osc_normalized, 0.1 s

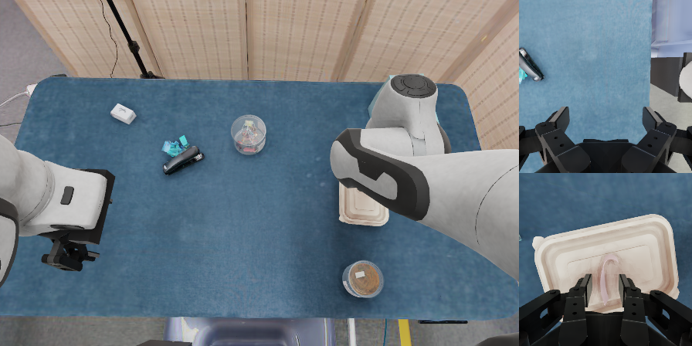R 514 -281 97, -13 -8 -99, -96 25 11, 32. L 324 247 307, -1 -3 -100, -100 0 1, 85. Camera 234 -25 831, 36 1 -93, 5 -100 1

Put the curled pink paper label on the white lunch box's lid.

[0.001, -0.002, -0.006, 0.000, 0.000, 0.000, 0.24, 0.000, 0.000, 0.000, 0.000, 0.000, 0.000, -1.00]
